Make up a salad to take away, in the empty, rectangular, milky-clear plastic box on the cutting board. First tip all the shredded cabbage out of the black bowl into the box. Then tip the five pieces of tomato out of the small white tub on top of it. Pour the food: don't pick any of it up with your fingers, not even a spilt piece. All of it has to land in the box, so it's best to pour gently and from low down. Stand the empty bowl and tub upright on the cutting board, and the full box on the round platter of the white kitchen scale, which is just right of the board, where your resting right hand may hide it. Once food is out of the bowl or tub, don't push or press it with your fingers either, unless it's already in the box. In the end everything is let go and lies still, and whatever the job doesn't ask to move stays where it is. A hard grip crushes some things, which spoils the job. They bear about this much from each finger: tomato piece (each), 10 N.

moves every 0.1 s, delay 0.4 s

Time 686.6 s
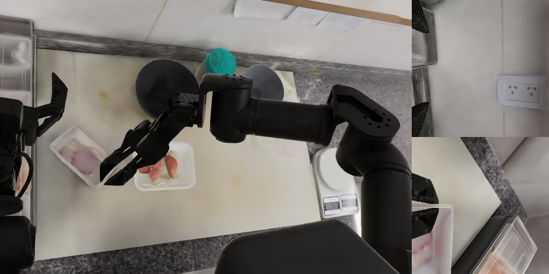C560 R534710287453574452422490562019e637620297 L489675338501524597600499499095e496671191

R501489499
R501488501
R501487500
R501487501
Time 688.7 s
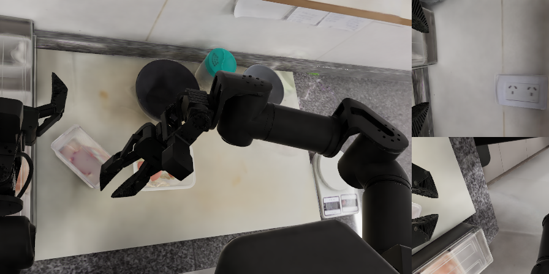C560 R534692278453571448412468536026e645626291 L489675338501524597600499499095e496671191

R556525527522494493500e522521465
R562527529521496490500e521517465
R565526529519499487500e519513468
R563522526516500486500e517509471
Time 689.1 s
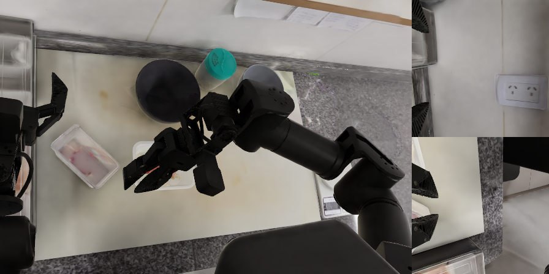C560 R550696284460584464409459505026e654638278 L489675338501524597600499499095e496671191

R556516521513500487500e514506477
R545511516510500489500e510503482
R528507508505500493500e506502489
R511503501e503501495
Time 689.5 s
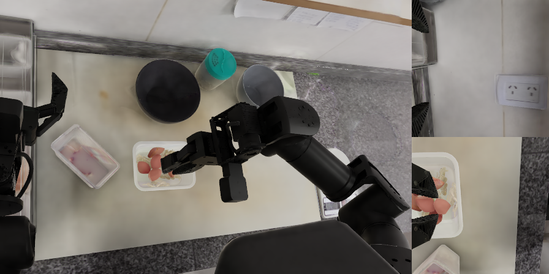C560 R573705296475596487404474491026e661643267 L489675338501524597600499499095e496671191

R503501499
hold
hold
hold
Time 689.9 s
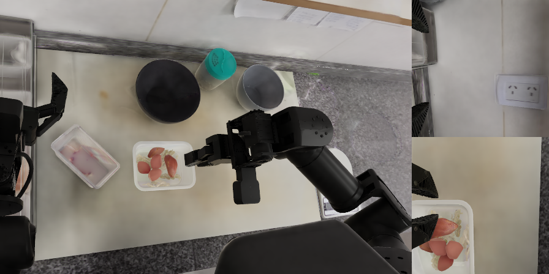C560 R588708302488599498401488488026e664645261 L489675338501524597600499499095e496671191

R500503500
R500505500
R499509500
R498510499e503495503
R498510498e504494503
R502508501
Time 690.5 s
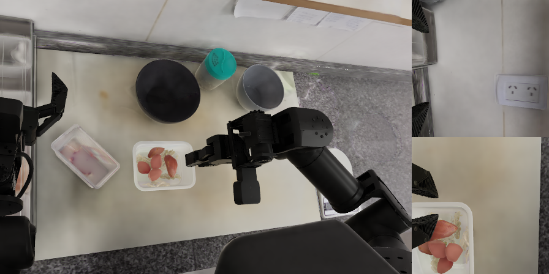C560 R589709302488599499401488489026e665644261 L489675338501524597600499499095e496671191

R501507501
R500507500
R499505499
R498503498
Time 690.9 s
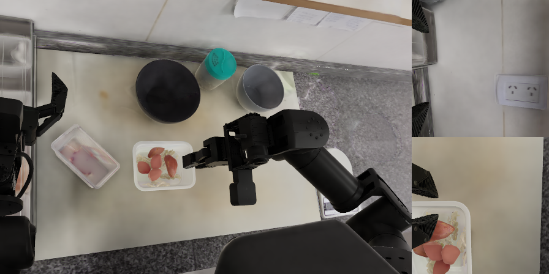C560 R588713302488599498401488488026e665644262 L489675338501524597600499499095e496671191

R498502499500500501474
R498502499500500501474e502497502
R500501499500500500482e502496502
R503500500500500499492
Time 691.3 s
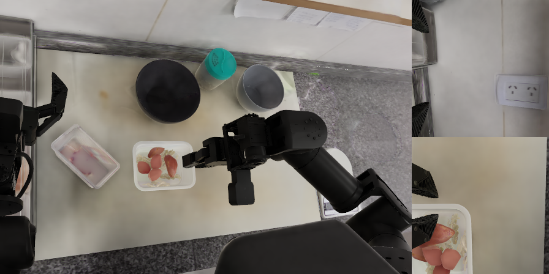C560 R589714302489599499401488489026e665644262 L489675338501524597600499499095e496671191

R503501500500500499492
R502501501500500499492
R502495501
R502490500
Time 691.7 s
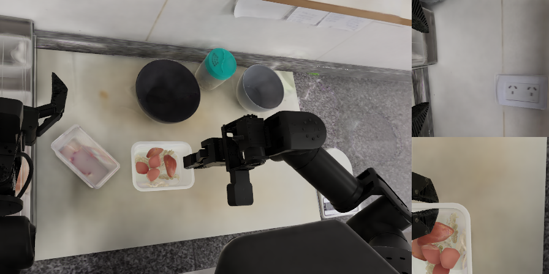C560 R588715302487599498401487489009e665643262 L489675338501524597600499499095e496671191

R500486500
R497484501
R496488502
R495493502e503494503
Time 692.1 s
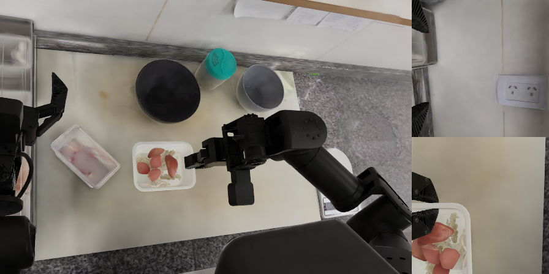C560 R589714301489599498401489489009e665643263 L489675338501524597600499499095e496671191

R496497501
R496497501
R496497501
R496497500
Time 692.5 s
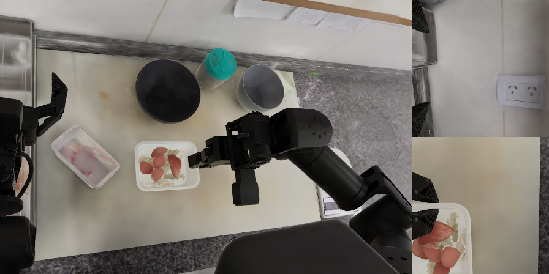C560 R589710301489599498401489489008e666641263 L489675338501524597600499499095e496671191

R496498500
R498498500
R499499500
hold
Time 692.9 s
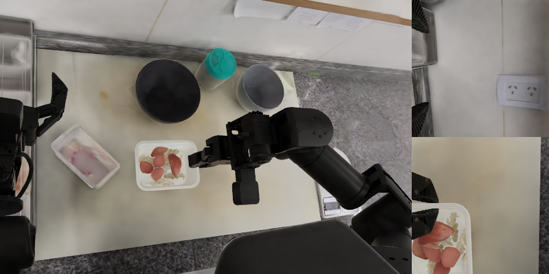C560 R589710302489599498401489489008e667641264 L489675338501524597600499499095e496671191

hold
hold
R501500501e501500498
R502498501500501502493e502502495
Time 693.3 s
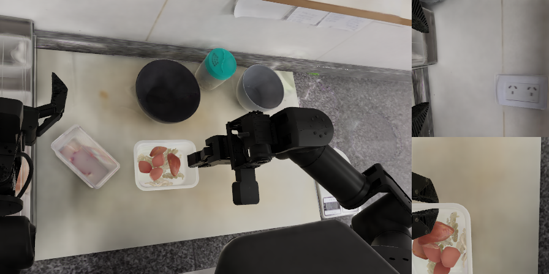C560 R588709302488599498401488488008e667641263 L489675338501524597600499499095e496671191

R504496502500504503493e503504490
R508496501499506503493e505506485
R513496500498507504493e505507481
R518495501498509504493e507507477
R524495501498511503493e508507474
R530495500498511503493e509506471
R536495499498512503493e509504468
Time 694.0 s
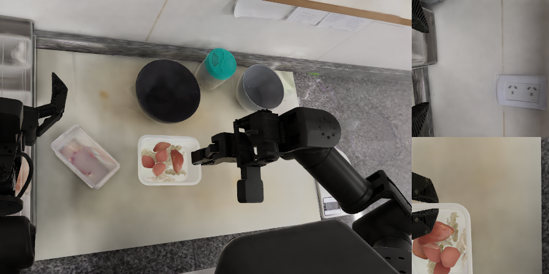C560 R591707303483599499402483495008e669642258 L489675338501524597600499499095e496671191

R542496499498513501493e510502466
R547496496498513500493e510499466
R549496494499512499493e510497466
R551496492499512498493e510495466
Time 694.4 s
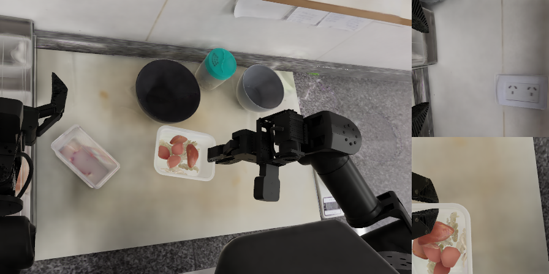C560 R602704305478598501403478511008e672644248 L489675338501524597600499499095e496671191

R549495490499511498493e509493468
R547494490500510497493e508492471
R542494490500508496493e507491475
R535495490499506497493e506492480
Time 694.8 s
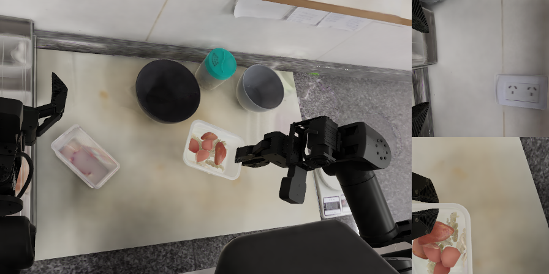C560 R621701304480598504406479527008e676643236 L489675338501524597600499499095e496671191

R526496491499505498493e504493485
R518498494500503498493e503496490
R508500496e501498495
R502501498
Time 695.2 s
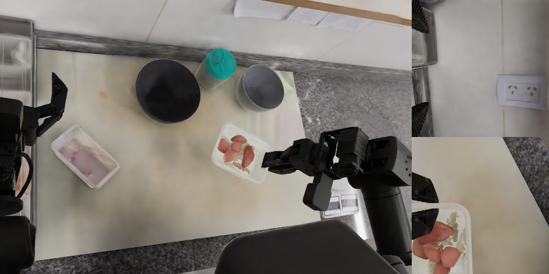C560 R637698302484598506409483537008e678640227 L489675338501524597600499499095e496671191

hold
hold
hold
hold
